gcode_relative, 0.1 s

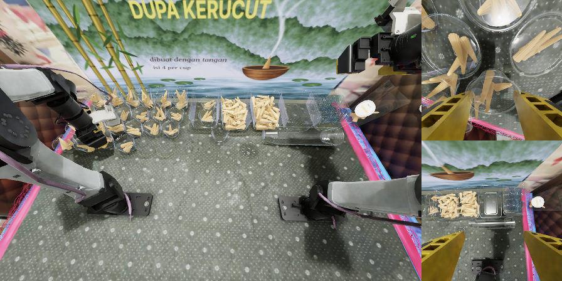R 275 -356 317, 50 -1 -86, -2 -100 0, 94. L 221 436 65, -2 -1 -100, -77 -64 2, 64. Camera -82 5 557, 52 2 -85, 3 -100 -1

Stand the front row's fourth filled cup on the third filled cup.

T2 G91 G1 X-1.0 Y-6.8 Z12.8 A0.0 B0.0 C0.0 S58.0
